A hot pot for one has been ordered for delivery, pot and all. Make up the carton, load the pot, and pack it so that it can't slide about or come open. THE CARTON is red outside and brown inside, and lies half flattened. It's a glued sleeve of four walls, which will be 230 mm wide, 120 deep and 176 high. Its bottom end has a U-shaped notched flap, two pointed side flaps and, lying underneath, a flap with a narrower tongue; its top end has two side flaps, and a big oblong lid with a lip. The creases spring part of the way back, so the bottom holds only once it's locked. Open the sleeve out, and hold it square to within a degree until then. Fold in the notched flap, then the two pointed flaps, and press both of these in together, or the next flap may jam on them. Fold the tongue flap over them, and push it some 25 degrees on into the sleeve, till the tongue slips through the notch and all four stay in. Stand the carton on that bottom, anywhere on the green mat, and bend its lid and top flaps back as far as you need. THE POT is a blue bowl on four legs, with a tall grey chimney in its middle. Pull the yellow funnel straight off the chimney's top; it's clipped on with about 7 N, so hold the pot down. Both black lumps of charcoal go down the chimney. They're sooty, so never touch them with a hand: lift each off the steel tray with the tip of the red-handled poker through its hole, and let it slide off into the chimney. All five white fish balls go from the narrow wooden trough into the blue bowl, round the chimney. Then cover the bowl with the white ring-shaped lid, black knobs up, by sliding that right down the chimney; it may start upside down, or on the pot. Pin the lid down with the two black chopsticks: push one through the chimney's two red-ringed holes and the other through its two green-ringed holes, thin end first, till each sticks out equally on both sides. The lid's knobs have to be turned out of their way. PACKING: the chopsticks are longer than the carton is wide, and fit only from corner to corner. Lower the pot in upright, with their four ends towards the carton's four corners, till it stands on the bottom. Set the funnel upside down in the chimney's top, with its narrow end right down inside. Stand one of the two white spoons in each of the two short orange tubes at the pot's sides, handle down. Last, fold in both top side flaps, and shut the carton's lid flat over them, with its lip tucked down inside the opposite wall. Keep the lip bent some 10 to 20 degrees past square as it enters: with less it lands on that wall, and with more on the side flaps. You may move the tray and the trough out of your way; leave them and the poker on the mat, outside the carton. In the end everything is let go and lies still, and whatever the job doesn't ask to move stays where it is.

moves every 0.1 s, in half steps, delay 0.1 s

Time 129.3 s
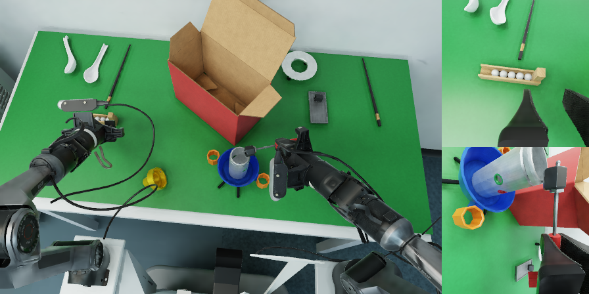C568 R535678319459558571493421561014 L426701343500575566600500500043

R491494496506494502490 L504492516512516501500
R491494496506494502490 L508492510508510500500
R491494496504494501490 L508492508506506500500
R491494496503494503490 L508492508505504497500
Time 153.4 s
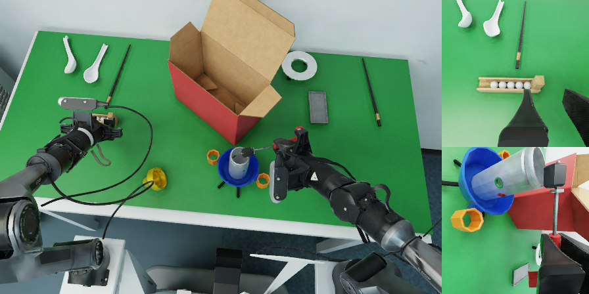C568 R534678319456554571492418557014 L426701345505571570600502492043

hold
hold
R497490505507492489490
R492482508515484481490
R488474513522480473490
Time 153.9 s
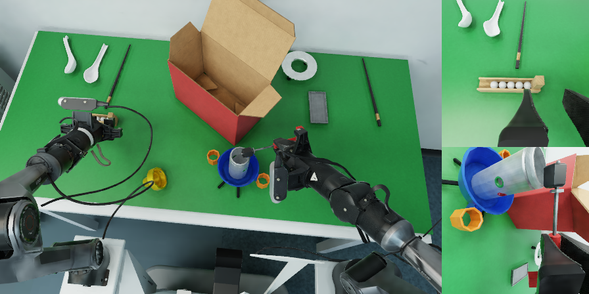C568 R534677319456554572489417555014 L426701345505571570600502491043

R487468519525478469490
R486466521525480467490
R487470519526480465490
R484476514524480465490
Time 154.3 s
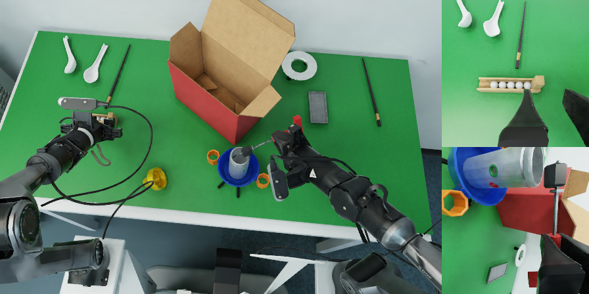C568 R533672322455550574471414541014 L426701345505571570600502491043

R482478512524480465490
R480478511523480467490
R480478511523482467490
R481478509523482467490
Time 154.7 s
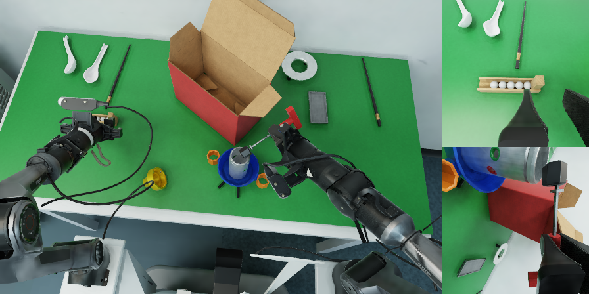C568 R531669323453548574451416523014 L426701345505571570600502491043

R481480509523482467490
R479482509525482467490
R479482509525482469490
R480482507525482469490
